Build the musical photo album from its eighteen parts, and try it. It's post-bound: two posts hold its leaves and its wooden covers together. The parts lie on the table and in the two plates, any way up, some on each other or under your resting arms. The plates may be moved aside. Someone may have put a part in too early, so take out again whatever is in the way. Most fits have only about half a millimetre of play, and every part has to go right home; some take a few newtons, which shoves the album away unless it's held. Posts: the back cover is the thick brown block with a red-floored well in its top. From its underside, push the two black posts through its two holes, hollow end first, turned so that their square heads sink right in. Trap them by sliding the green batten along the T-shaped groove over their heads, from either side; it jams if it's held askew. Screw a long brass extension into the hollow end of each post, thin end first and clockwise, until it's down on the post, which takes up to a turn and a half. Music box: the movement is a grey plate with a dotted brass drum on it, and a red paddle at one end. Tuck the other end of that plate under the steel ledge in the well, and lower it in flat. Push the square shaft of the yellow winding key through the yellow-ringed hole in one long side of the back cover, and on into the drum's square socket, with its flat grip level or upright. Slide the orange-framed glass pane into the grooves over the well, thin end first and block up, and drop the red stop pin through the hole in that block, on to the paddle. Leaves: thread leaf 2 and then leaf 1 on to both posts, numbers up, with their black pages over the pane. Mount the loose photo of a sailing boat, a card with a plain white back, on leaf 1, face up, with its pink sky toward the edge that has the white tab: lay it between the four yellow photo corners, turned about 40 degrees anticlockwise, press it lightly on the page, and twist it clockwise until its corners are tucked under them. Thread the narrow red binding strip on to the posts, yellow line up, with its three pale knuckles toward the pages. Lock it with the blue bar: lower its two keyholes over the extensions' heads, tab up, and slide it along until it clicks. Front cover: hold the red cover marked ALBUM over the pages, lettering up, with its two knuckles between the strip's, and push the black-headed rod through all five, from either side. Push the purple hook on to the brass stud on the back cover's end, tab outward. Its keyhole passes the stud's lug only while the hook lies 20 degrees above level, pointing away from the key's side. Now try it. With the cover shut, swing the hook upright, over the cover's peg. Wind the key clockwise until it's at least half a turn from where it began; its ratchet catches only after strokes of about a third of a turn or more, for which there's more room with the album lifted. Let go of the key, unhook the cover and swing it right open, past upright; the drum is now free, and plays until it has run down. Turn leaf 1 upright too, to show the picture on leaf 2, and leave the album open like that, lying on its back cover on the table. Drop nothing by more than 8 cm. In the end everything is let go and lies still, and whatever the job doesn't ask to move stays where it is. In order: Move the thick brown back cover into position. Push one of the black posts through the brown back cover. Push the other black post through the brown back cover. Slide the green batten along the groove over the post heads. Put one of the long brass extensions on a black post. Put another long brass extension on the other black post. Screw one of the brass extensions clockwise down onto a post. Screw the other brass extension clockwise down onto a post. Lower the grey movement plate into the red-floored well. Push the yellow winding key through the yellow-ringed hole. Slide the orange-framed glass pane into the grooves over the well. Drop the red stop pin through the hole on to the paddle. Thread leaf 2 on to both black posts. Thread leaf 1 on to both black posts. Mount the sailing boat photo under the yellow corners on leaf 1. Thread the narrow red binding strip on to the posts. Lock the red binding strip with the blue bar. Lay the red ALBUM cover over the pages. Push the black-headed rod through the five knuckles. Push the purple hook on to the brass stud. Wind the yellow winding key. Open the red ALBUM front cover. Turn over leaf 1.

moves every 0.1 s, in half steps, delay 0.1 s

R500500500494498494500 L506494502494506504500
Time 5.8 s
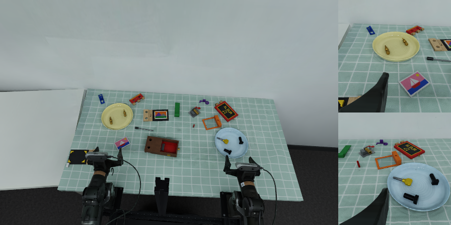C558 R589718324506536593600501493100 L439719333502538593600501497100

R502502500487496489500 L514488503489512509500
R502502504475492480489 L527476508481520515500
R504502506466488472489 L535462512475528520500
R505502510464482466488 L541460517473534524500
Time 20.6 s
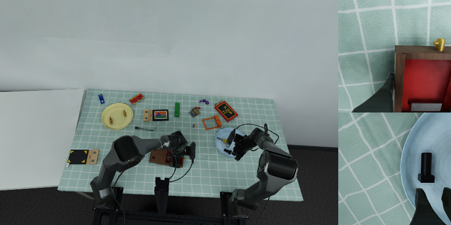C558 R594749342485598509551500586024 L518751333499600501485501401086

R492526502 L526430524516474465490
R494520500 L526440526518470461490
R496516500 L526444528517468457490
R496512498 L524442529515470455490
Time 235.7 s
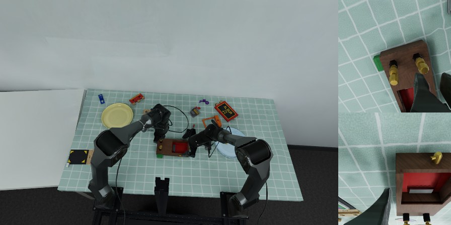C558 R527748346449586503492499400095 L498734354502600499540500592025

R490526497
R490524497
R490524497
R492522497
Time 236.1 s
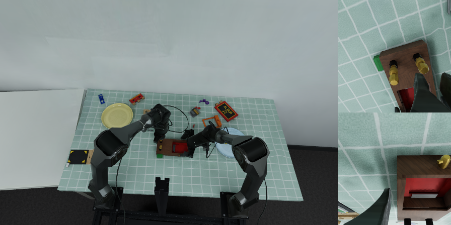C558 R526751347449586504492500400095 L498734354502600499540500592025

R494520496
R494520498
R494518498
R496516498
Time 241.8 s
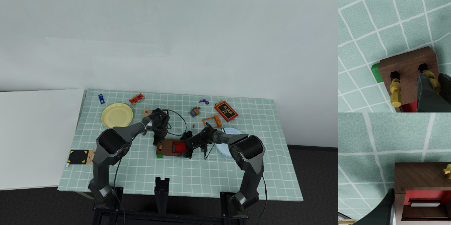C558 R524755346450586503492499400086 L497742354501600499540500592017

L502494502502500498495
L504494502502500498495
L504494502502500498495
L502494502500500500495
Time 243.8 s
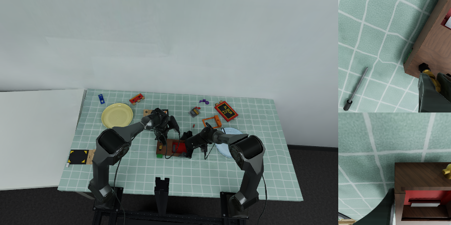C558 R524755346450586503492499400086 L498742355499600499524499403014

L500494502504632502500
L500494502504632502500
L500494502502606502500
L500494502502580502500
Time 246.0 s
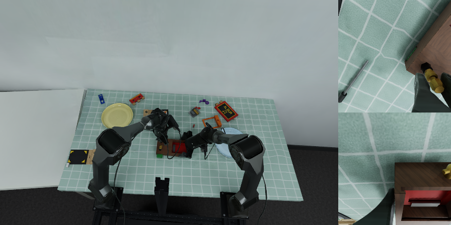C558 R524755346450586503492499400086 L497742356498600499553501415023

L504494496498366496500
L506494496498366496500
L504494498498364494500
L504494496498366494500
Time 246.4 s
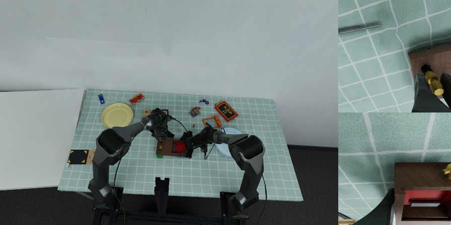C558 R524755346450586503492499400086 L496742355499600499596501474023

L504494496498366494500
L506494496498364494500
L506492498498364494500
L508492498498364494500
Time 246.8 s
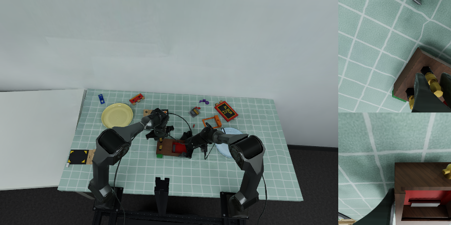C558 R524755346450586503492499400086 L496742355500600499589501546023

L508492498498366494500
L508492500500408496495
L510492499500450496495
L510492501500484496495
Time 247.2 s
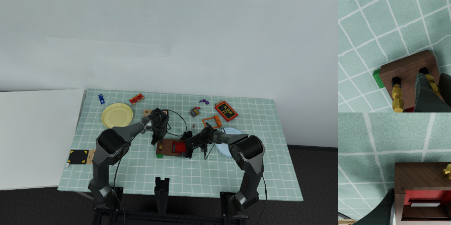C558 R524755346450586503492499400086 L496742354500600499544501590020

L510492501502494496495
L510492501502496496495
L510492501502496496495
L510492499500498496495
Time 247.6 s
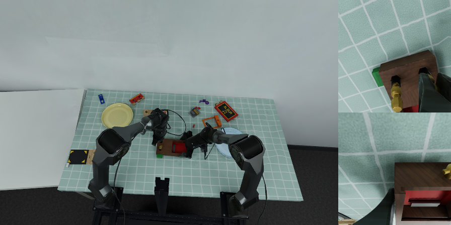C558 R524755346450586503492499400086 L496742354500600499541501591014

L510492499500498498495
L510492499500498498495
L510492501502498496508
L510492501502540498500
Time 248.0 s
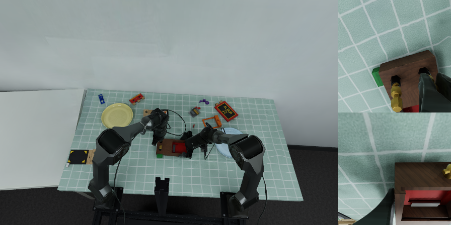C558 R524755346450586503492499400086 L496742354500600499541501591013

L510492501502582498500
L510492501502616498500
L510492501502628500500
L508492500502632500500
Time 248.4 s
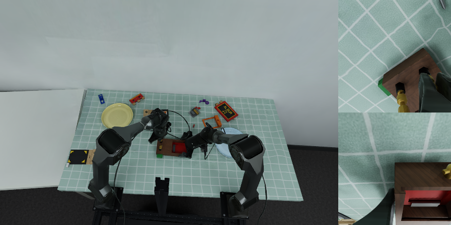C558 R524755346450586503492499400086 L496742355500600499575500566013

L508492498502632500500
L506492496500632500500
L506492494500630502500
L504492494500630502500
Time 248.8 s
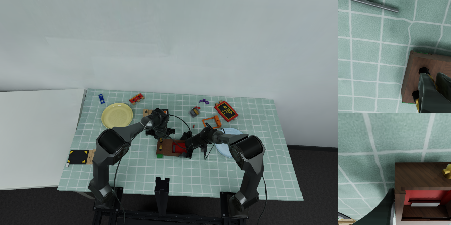C558 R524755346450586503492499400086 L497742356500600500599500488013

L502492494500630502500
L500492494500590502500
L500492494500548502500
L500492494498514500500
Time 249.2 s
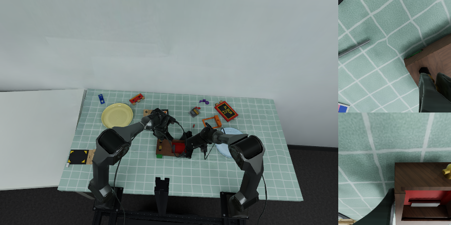C558 R524755346450586503492499400086 L498742356500600500579500439013

L500492494
L500492494
L500494496
L498492496
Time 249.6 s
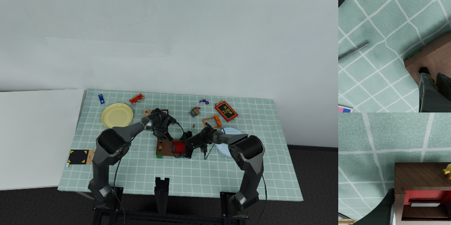C558 R524755346450586503492499400086 L498742356500600500577500436013

L498492496
L500494496
L498494496
L498492496
L500492496
L498494496
L498494496500542502500
L500494496500584504500
L498492496502618504500
L498494496502628504500
L496494498502632504500
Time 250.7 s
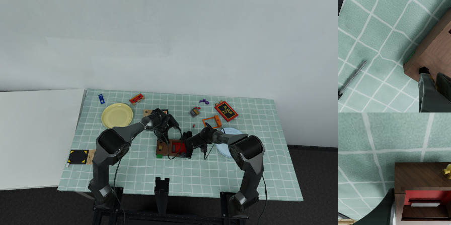C558 R524755346450586503492499400086 L498742355500600500542500409013

L496494498502632504500
L494494500502632506500
L494492502502630506500
L494492502502606504500
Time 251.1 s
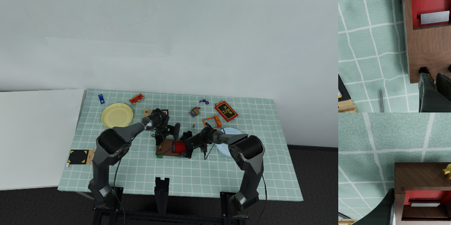C558 R524755346450586503492499400086 L499742355500600500469500405013

L494492504502582504500
L494492506502546502514
L494492506502522502510
L498492506502506502500
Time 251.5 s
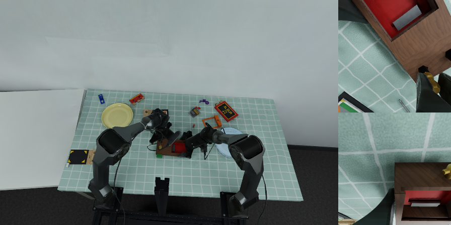C558 R524755346449586503492499400086 L498743355499600501432500427021

L502492504
L502492504
L504492504
L504492502500482498500
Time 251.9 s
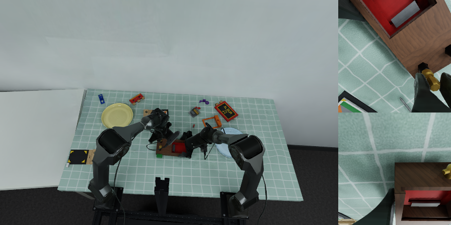C558 R524755346449586503492499400086 L498742355498600501431500428024

L504492502500466498500
L504492502500426498500
L504492502500396496500
L504492502500374496500
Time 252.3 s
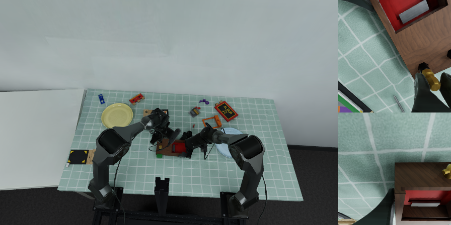C558 R524755346449586503492499400086 L498742355498600501450500414024

L504492502498368496500
L504492500498366496500
L504492500498366496500
L504492500498364496500
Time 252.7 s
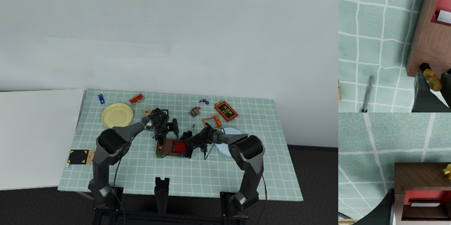C558 R524755346450586503492499400086 L497742355498600500518500402024

L504492500498364496500
L504492498498364496500
L506492498500366496500
L506492498500366494500
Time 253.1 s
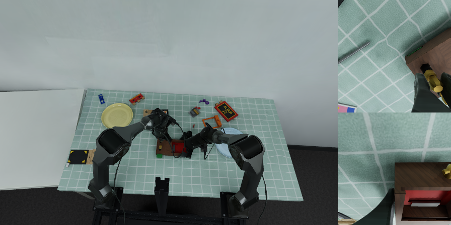C558 R524755346450586503492499400086 L497742355498600499580501440024

L506492500500364494500
L506492500500366494500
L506494498498366494500
L506494498498366494500
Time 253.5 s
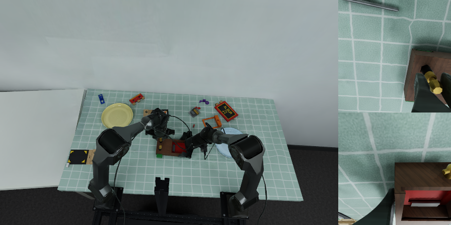C558 R524755346450586503492499400086 L496742355499600498599501510024

L508492498500364494500
L508492500500364494500
L510492499500364494500
L510492499500408494495
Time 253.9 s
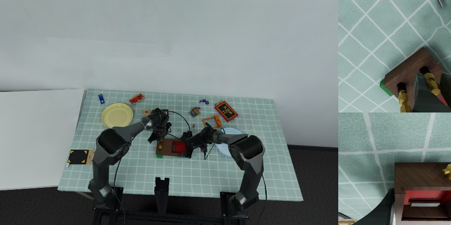C558 R524755346450586503492499400086 L496742355500600499566501575024

L510492501502450496495
L510492501502484496495
L510492501502494496495
L510492501502496496495
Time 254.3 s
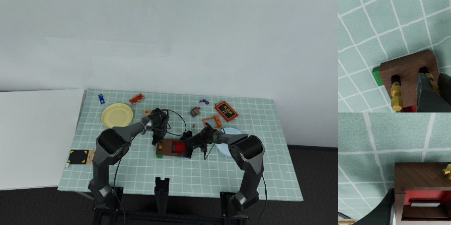C558 R524755346450586503492499400086 L496742354500600499541501591017

L512492501502496496495
L512492501502496496495
L510492501502496496495
L510492501502498496495
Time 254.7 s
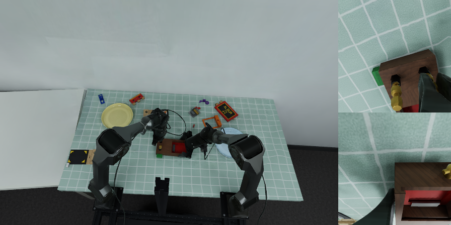C558 R524755346450586503492499400086 L496742354500600499541501591013

L512492501502540496508
L512492501502582498500
L510492501504616498500
L510494501504628498500
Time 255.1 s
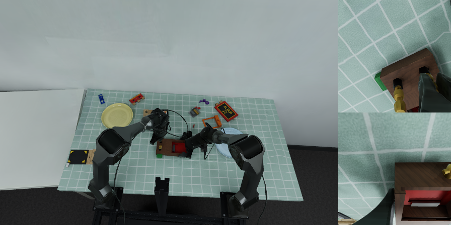C558 R524755346449586503492499400086 L496742355500600499563501578013

L510494501502632498500
L508492500502632500500
L508492498502630500500
L508494498502630500500
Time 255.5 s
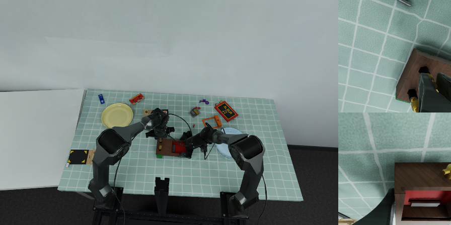C558 R524755346449586503493499400086 L496742355500600499599501515013

L506492498502632500500
L504492498502632500500
L504494498502632502500
L502494498502632502500
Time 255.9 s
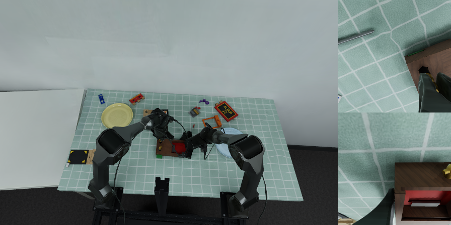C558 R524755346449586503493499400086 L497742355499600498584500445013

L502494498502632502500
R502500504 L502494500502632502500
L500492500504632502500
L498492502504632502500
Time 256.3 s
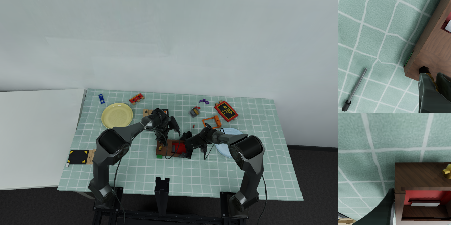C558 R524755346449586503493499400086 L498742355499600499515499401013

L498492502504632502500
L496492504504632502500
L496492504504608502500
L498492506504582502500
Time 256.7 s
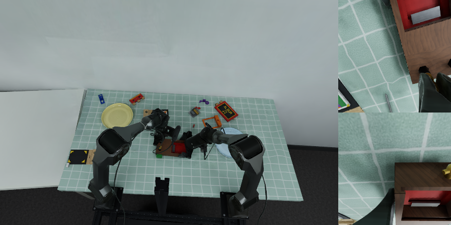C558 R524755346449586503492498400086 L499742354499600500455500411014

L498492506502548502514
L498492506502526502509
L498492506502510500500
L502494504
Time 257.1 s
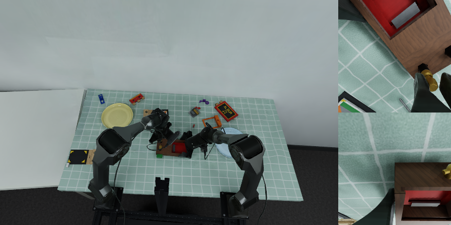C558 R524755346449586503492499400086 L498742355499600501431500427024

L502494504
L502494504
L504494504
L504492504
L504494504
L504494504
L504494504
L504494504
L504494504
L504494504
L502494502
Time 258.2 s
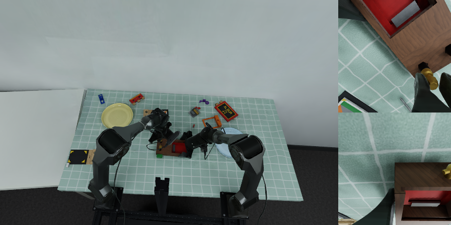C558 R524755346449586503492499400086 L498742355499600501431500428024

L502496502
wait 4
L500484498
L500470498
L500466498
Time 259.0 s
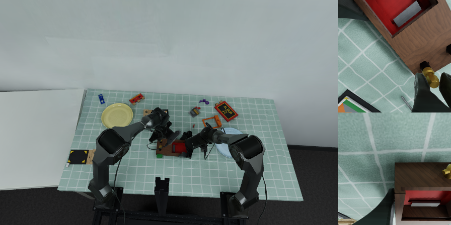C558 R524755346449586503492499400086 L498741355499600501431500428024

L500470498
L498478498
L498484496
L498488498
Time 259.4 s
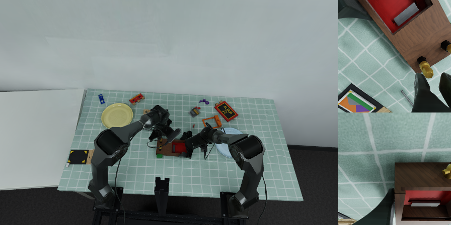C558 R524755346449586503492499400086 L498737355499600501431500428024

L500490498
L500494500
L500496498
hold
